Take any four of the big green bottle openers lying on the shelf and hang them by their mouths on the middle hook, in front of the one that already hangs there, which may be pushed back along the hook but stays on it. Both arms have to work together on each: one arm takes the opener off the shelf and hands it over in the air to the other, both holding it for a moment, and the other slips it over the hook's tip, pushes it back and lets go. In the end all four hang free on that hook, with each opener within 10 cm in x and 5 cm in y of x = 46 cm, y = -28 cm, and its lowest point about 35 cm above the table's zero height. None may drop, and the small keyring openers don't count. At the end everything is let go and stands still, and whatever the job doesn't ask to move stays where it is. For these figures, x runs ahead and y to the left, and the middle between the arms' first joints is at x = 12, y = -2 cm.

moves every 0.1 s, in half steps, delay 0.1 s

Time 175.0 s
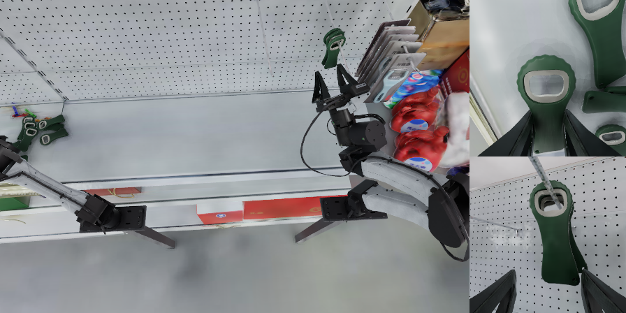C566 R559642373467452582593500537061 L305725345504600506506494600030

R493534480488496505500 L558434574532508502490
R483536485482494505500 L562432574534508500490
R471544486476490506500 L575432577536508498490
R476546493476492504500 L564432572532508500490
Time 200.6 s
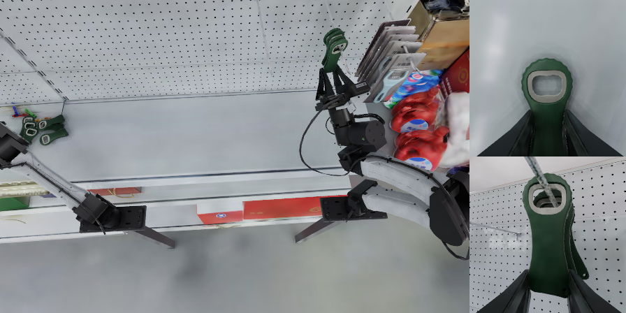C566 R558640373469451581594500535036 L286732358476597490466501594030

R500502500 L504506500
L504506500
R500502500500500500527 L500504498
R498502502500500500527 L494504498
R500502500500500500524 L488490495
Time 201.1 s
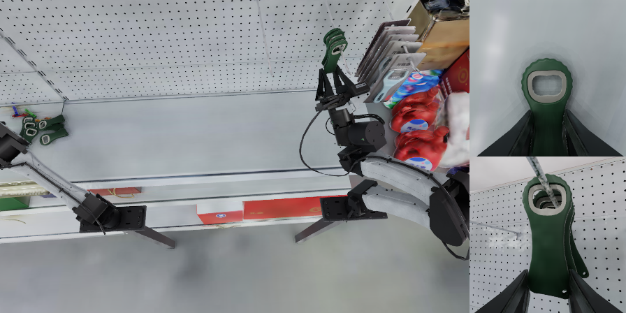C566 R558640373469451581594500535049 L286732358476597490466501594030

L484478493
R500512496 L492452496502502500490
R503518488 L502426498
R505524480498500500500 L527414518508508500490
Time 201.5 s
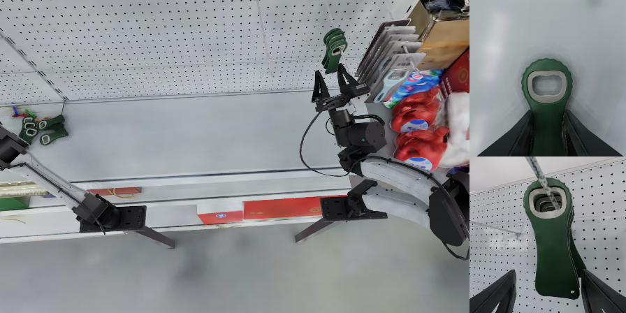C566 R559641373469451581594500535061 L284731357478597491466501594030

R506522472498500502500 L544404541516512505490
R504514474 L547406547520514507490
R499514478496498506500 L555396557525516512490
R495516482492498505500 L558394572531518516490
